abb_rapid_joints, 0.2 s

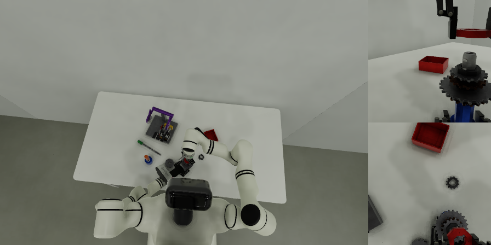R joints 77 109 -123 -82 64 102 128, 270 -18 146, 0 0 -100, -76 -65 0, 38. L joints 3 -116 149 57 -11 29 -3, 267 -13 15, 60 -71 -36, -77 -64 0, 42. Camera 19 3 1282, 38 0 -92, 3 -100 1
T_ROB_R: MoveAbsJ [77.3,109.3,-122.6,-82.4,64.0,101.9,127.8], vmax, fine, tool0;
T_ROB_R: g_MoveTo 37.6;
T_ROB_L: MoveAbsJ [3.1,-116.4,149.3,56.7,-11.0,29.2,-3.1], vmax, fine, tool0;
T_ROB_L: g_MoveTo 42.2;

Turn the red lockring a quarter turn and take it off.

T_ROB_R: MoveAbsJ [73.1,104.4,-123.3,-88.7,65.9,102.8,119.8], vmax, fine, tool0;
T_ROB_R: g_MoveTo 0.0;
T_ROB_L: MoveAbsJ [3.2,-116.3,149.3,57.1,-11.0,29.5,-3.0], vmax, fine, tool0;
T_ROB_L: g_MoveTo 43.4;
